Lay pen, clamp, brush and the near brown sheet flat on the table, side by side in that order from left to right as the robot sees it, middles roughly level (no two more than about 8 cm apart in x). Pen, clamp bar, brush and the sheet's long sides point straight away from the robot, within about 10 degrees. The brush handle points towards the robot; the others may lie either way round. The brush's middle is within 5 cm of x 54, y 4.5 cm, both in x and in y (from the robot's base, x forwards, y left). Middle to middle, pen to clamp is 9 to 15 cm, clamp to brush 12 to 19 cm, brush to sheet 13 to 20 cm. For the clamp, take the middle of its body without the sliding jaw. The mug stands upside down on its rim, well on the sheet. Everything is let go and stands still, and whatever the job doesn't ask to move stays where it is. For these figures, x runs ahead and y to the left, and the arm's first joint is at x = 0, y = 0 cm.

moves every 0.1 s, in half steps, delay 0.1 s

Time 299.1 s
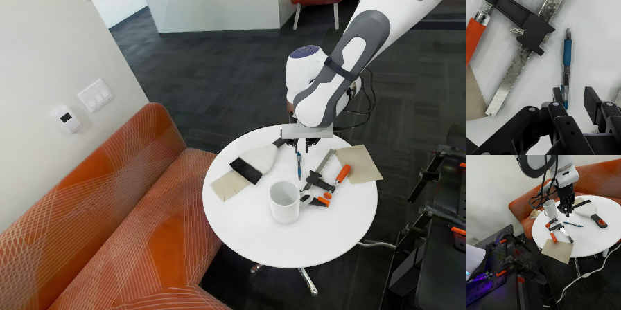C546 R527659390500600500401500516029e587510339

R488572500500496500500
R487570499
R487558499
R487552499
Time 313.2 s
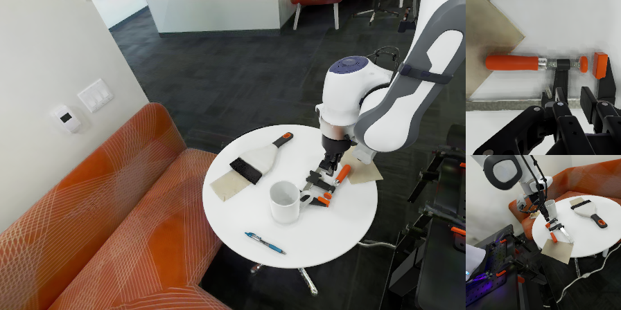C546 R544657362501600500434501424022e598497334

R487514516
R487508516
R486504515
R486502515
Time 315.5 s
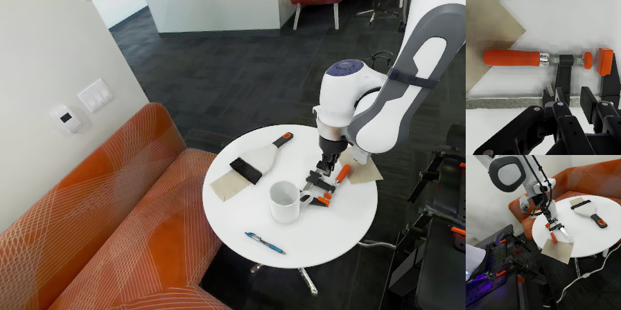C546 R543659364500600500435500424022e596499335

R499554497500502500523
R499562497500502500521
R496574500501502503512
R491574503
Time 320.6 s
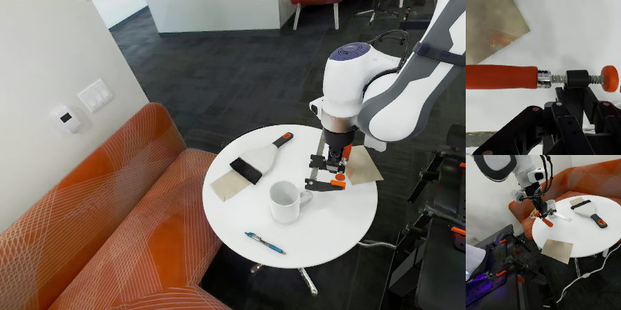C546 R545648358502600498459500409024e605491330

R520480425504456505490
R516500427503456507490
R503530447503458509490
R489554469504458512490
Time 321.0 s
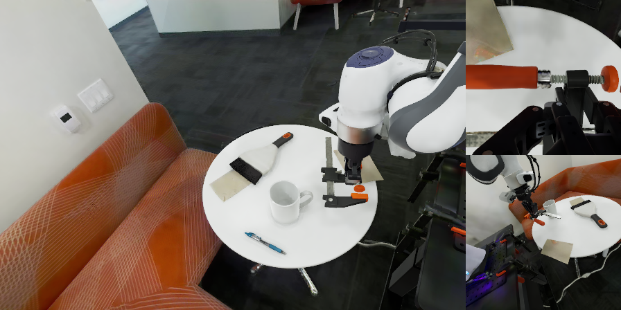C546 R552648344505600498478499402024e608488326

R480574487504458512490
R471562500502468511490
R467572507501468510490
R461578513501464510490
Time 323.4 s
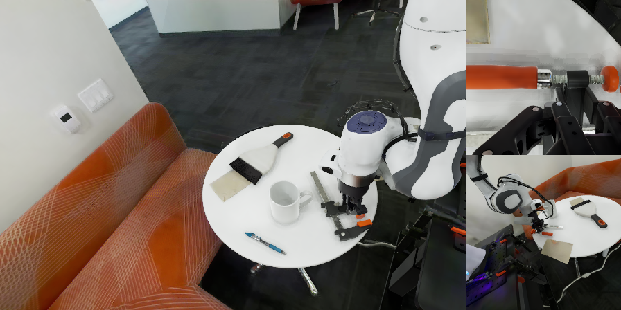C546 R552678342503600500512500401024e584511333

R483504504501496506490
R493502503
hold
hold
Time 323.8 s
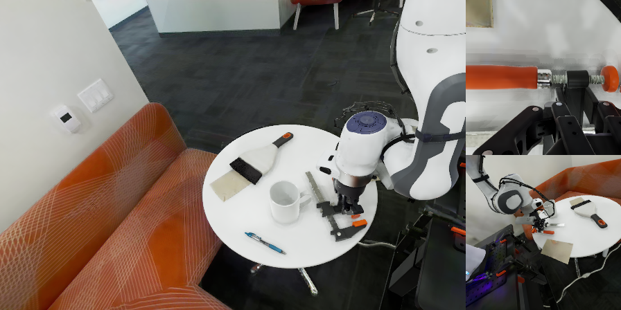C546 R550679343500600500513500401024e583512334

hold
hold
R500498500500500500518
R500498500500500500518
R501498498500500500518
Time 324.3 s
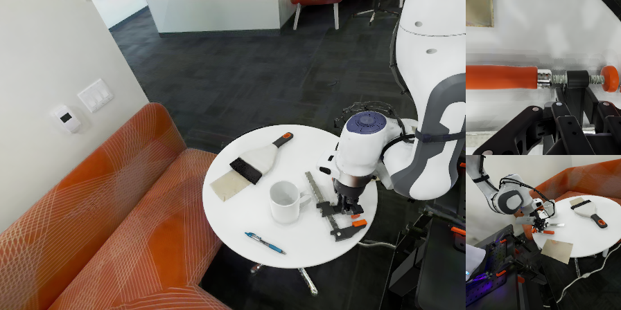C546 R549679343499600500514500401031e583512334

R506500499498500499511
R509504497
R511504498
R511504498
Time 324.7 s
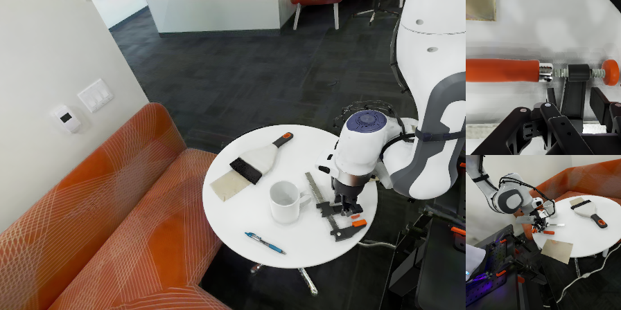C546 R548678343499600501514501401042e583511334

R511504498
R509504497
R506504494
R503504495
R500502496
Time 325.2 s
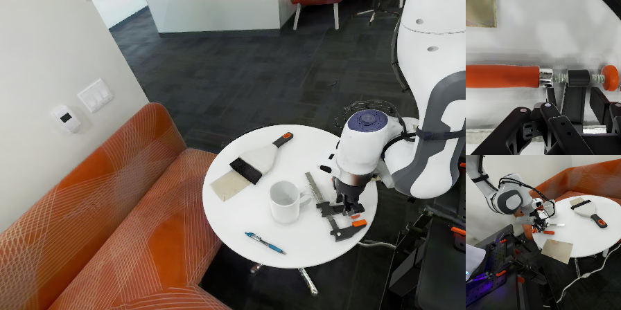C546 R550679343499600500513500401042e584511334

R500470500
R502436504
R516410534
R530390564503502499500
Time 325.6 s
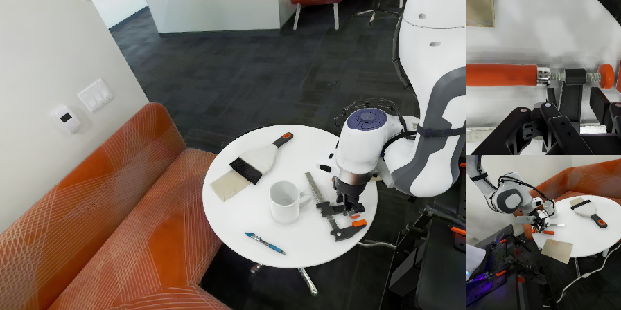C546 R550676343500600499514499401042e586509335

R544404586
R552426593503504499500
R553450584500504500500
R547468578
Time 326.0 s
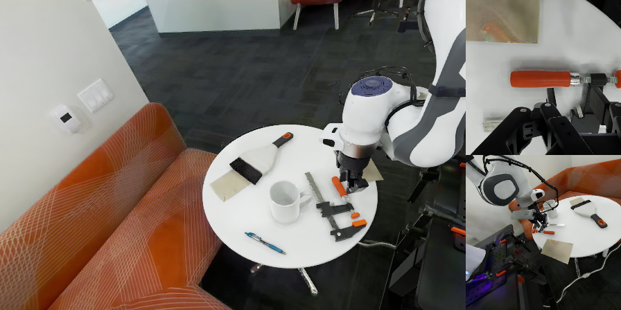C546 R556664357500600500512500401042e599500340

R543476578500504500500
R538480577
R535480575502504501500
R528480568
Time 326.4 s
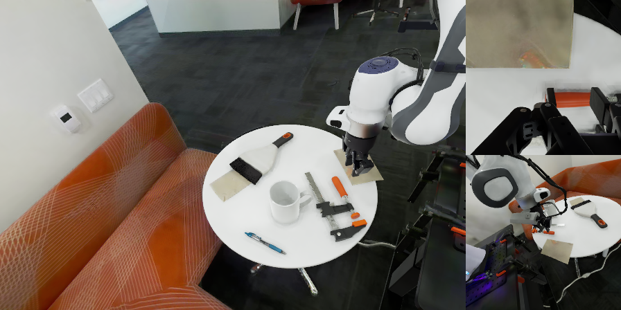C546 R563662369500600500510499400042e606498346

R520480561
R514482552
R503486535
R499486531
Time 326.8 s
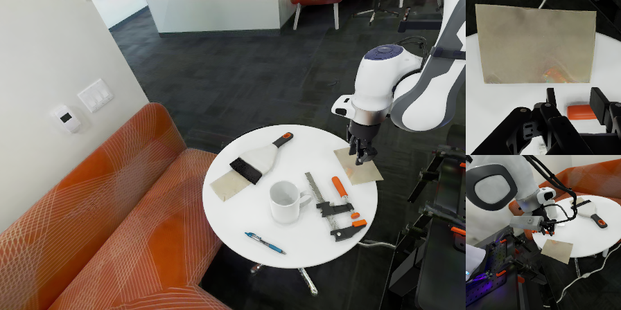C546 R568661377500600500509500400042e610497349

R497488527500502500500
R497488527
R499488528
R500488526
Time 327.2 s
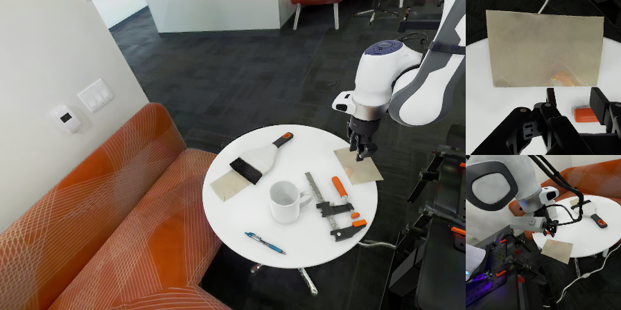C546 R569660380500600499509499400042e612497350

R498488525
R498488522
R496490521
R493490515
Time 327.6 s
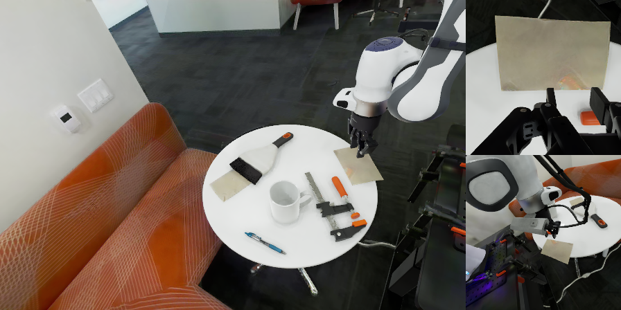C546 R570660383500600499509499400042e613497351

R491490511
R490492508
R490492505
R491492506
R491492506
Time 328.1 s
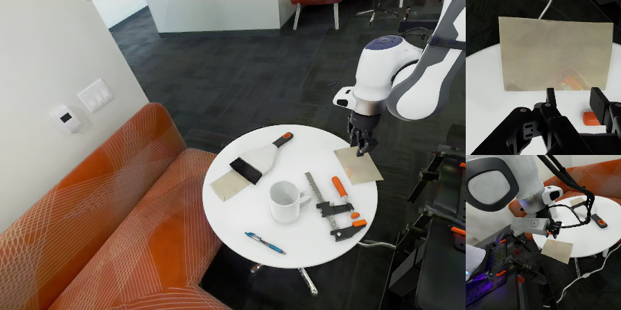C546 R570659383500600499509499400042e614497351

R493494503
R496496502
hold
hold
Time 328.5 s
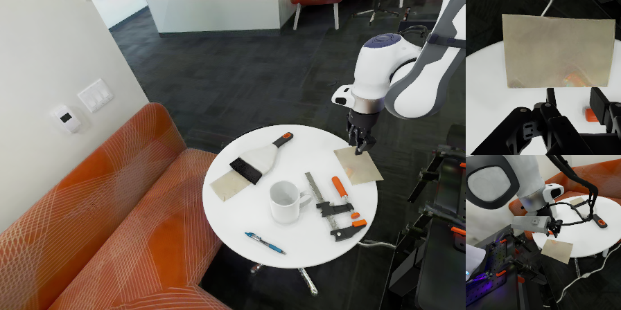C546 R569658384500600500508500400042e614496351

hold
hold
R501532498500500500528
R504562498500498500528
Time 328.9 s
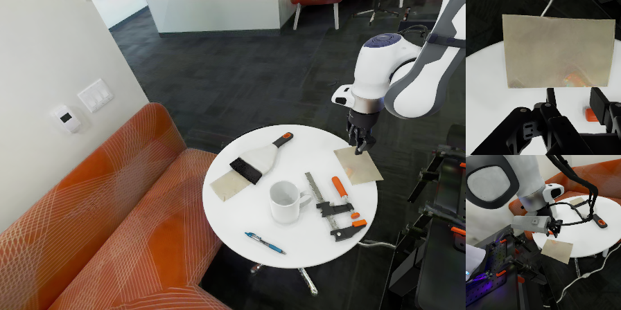C546 R569658384500600500508500400044e613497351

R503566499500498500525
R499584502502498501516
R496588507502498504506
R495578511
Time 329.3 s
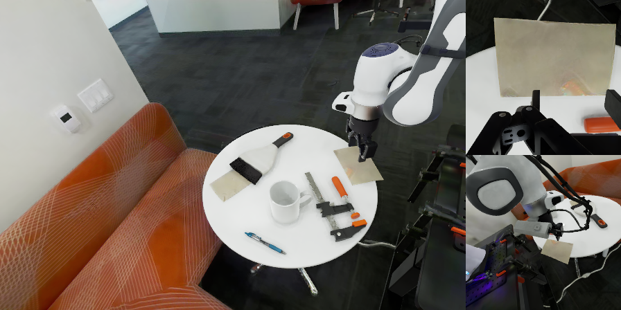C546 R570666383501600499509498400070e609501354

R495574511
R495566511
R495552511
R496546509
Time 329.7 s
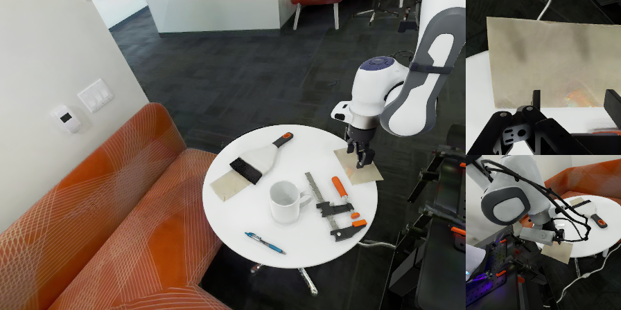C546 R571674383501600498509498400069e605507358

R496542509
R497540508
R497540508
R497540505
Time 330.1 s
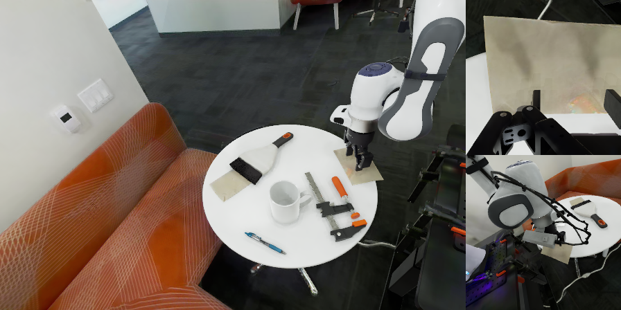C546 R571676383501600498509498400069e603510359

R497536505
R497534505
R498532506
R498526506
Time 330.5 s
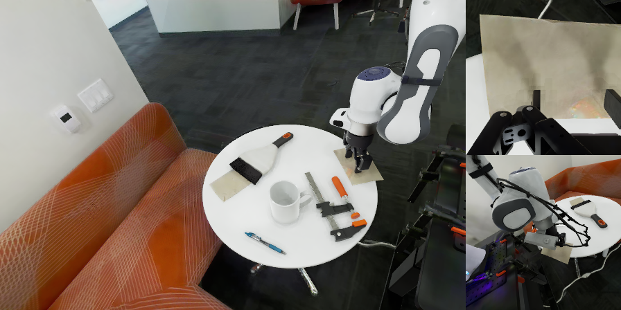C546 R570679383501600498510498400069e601512360

R498522506
R500520504
R500518504
R500518504
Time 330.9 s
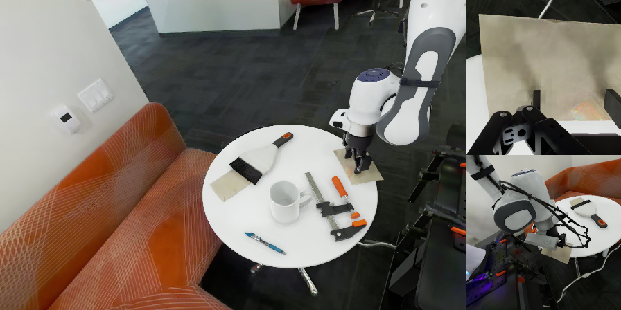C546 R570680384501600499510499400069e601513361

R501516503
R499512502
R497506501
R497504501
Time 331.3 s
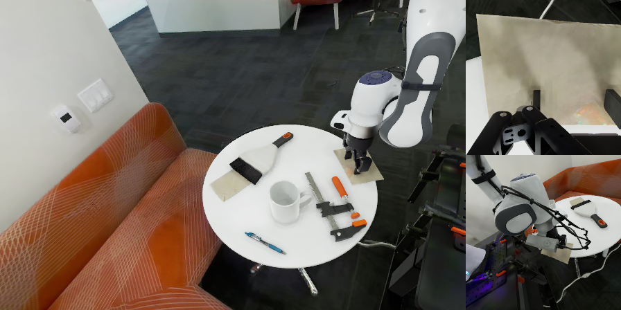C546 R571682384500600500510500400069e600515361

R497504501
R497504501
R497504501
R497504501
R497504501
R499504502
R497504501
R499504502
R499504502
R489506510500488500500
R479508517500476500500
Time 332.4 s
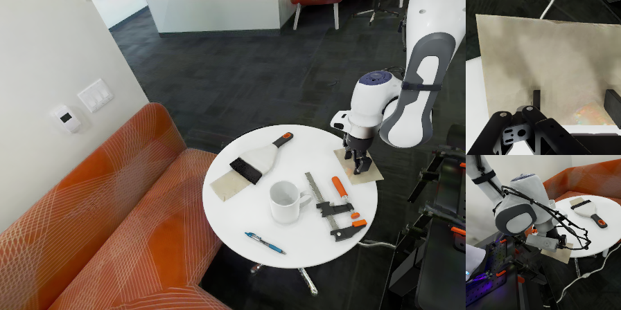C546 R570682384500600500510500400069e600515361

R469508525500466500500
R466510530498460499500
R465510532499458497500
R464510537497458498500
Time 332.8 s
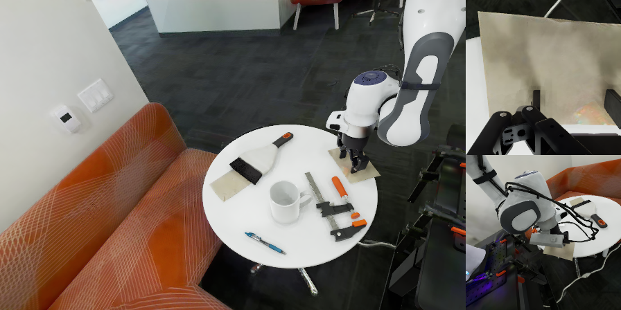C546 R566682387499600501526501403069e600516362

R464510537497458498500
R465510539496458500500
R467510540497456501500
R468510539497456501500
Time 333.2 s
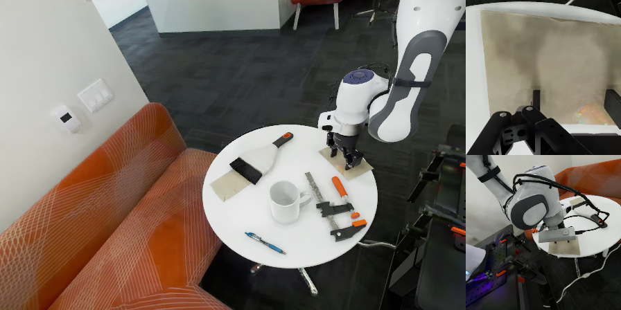C546 R561682391499600501545501411069e601517364

R468510539497456498500
R468510539497458498500
R465510539497458498500
R465510539497458501500
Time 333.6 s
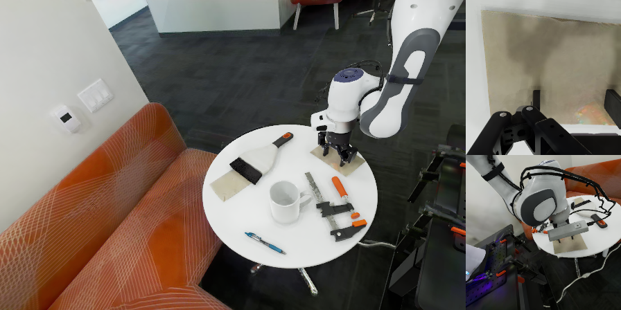C546 R557682394500600501560501420069e602519366

R467510540497456501500
R467510540496456500500
R477510533496468500500
R478510531496470500500
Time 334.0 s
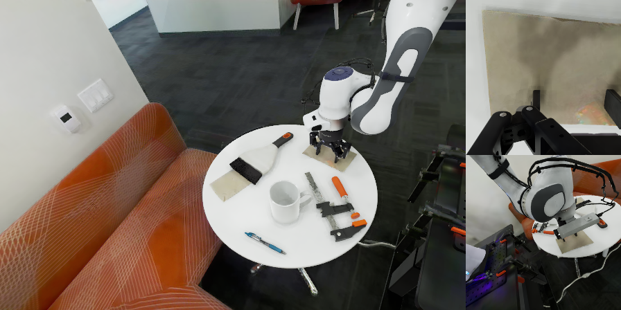C546 R551682399500600501576501434069e604521369

R480510527497472501500
R481510526498472499500
R486510522498478499500
R486510522497480501500
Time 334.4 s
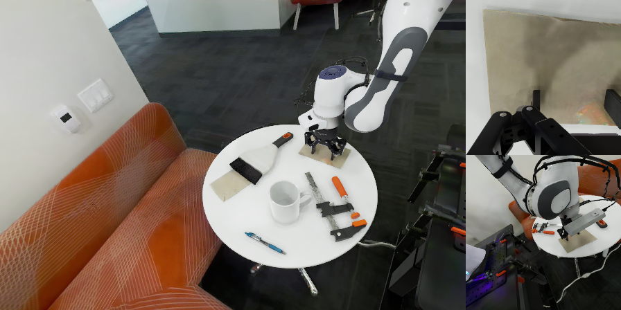C546 R549682401500600501582501443069e605523370

R486508522496480500500
R485508524496478500500
R485508524496478500500
R487508520497480501500
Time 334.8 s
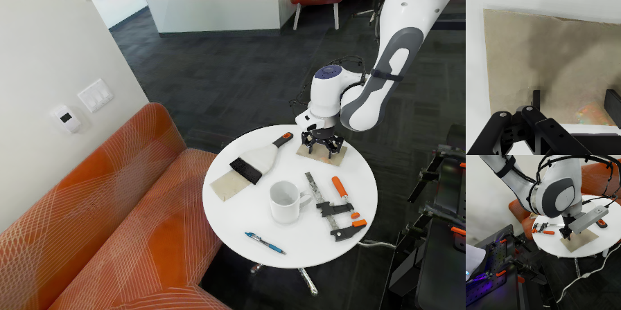C546 R547682403500600501587500450069e605524371

R492508516497486501500
R497508512497490501500
R499508509496492500500
R499508509496494500500
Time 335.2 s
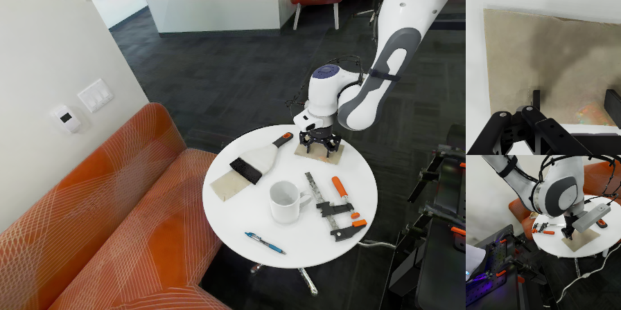C546 R546682404500600502588501453069e605525372

R500508507496494500500
R502508508496494500500
R502508508496494500500
R502508508496494500500
R502508508497496501500
R502508508497496501500
R502508508497496501500
R502508508497496501500
R502508508497496501500
R500474507497496501474
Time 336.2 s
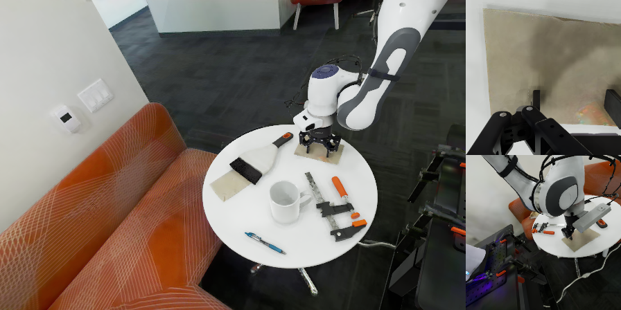C546 R545682404500600501589500454069e605525372

R500440507497496501474
R488402490488502504477
R479374470480508509487
R473372449475510510500
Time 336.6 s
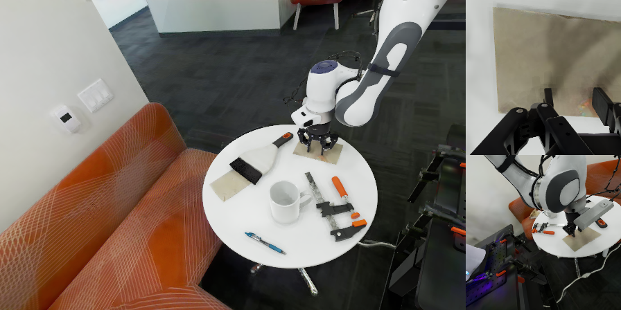C546 R542677404498600500588502452045e607523372

R474382433476510508500
R477404421477508506500
R475424413477508506500
R470434409478508508500
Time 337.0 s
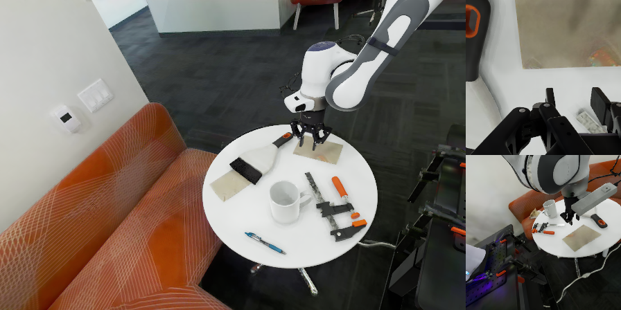C546 R532663397489599489583503444044e614517372

R471438412478508508500
R470438414478510508500
R469438416480512509500
R468438417481512507500
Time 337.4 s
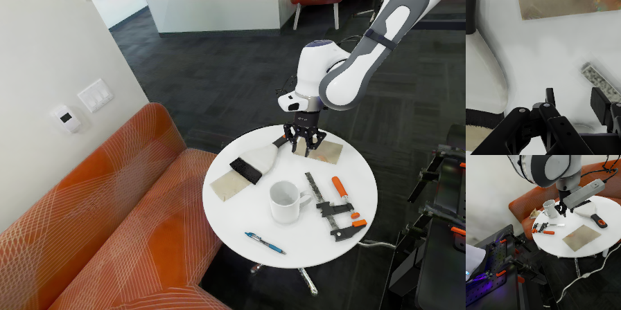C546 R523658385482596480579502439044e615516372

R465440418482512510500
R462440418484512511500
R461442420482514512500
R461446420484514514500
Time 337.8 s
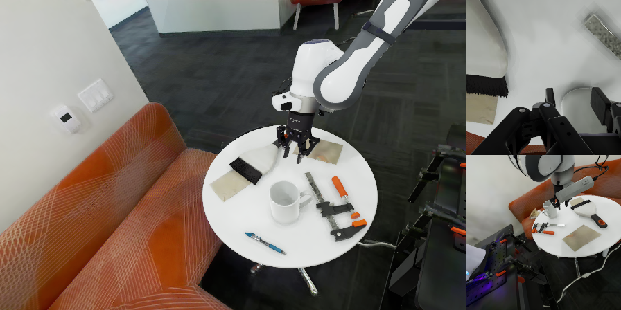C546 R516653376476594474575501434044e615515371

R458448421483514515500
R458450421483514515500
R461452425483514515500
R466456431484512514500
